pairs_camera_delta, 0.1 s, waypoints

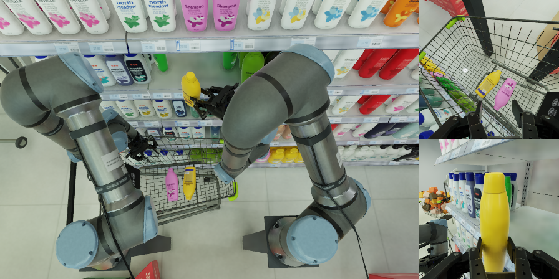R -48 -166 969, -74 -47 48, 63 -72 28, 44. L -277 81 1288, 44 56 70, -74 67 -8, 53. Camera 948, -1 -37 -93

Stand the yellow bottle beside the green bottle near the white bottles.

R: position x=+0 y=+0 z=-1 rotation rx=-0.4 ry=-0.3 rz=-0.5 grip=-39 | L: position x=+2 y=+7 z=+6 rotation rx=+0.3 ry=+0.5 rz=+0.9 grip=+1
